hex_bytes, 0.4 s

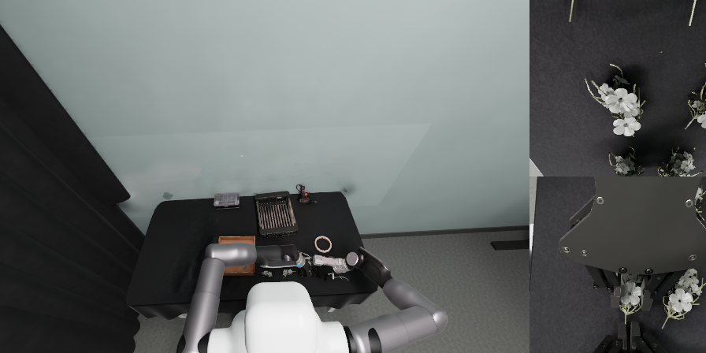R 249 1262 408, -64 77 5, 9 1 100, 4. L 219 1239 413, 40 92 -2, 8 -1 100, 18. Camera 1277, -1 76 65, 100 1 0

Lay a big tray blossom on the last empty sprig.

800800800800800800FFF8037FA8068067F68068CE
